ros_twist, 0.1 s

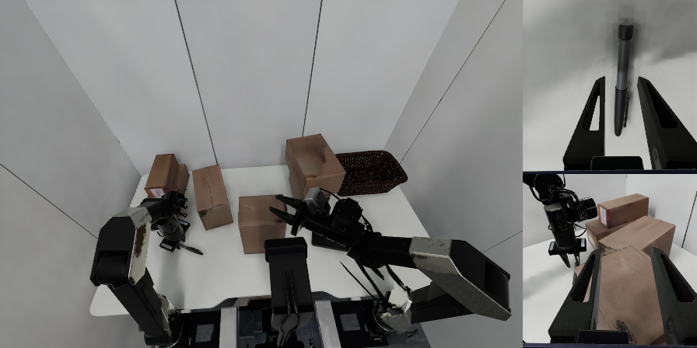R 233 -12 290, 52 85 2, 85 -52 -5, 41. L 259 329 35, 3 5 -100, 91 -41 1, 28. Camera -106 36 799, 66 -2 -75, -6 -100 -3

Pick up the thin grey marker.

right_twist: {linear: {x: 0.000, y: 0.000, z: 0.000}, angular: {x: 0.00, y: 0.00, z: 0.00}}
right_gripper: {position: 0.042}
left_twist: {linear: {x: 0.010, y: 0.001, z: -0.026}, angular: {x: 0.00, y: 0.00, z: 0.00}}
left_gripper: {position: 0.028}
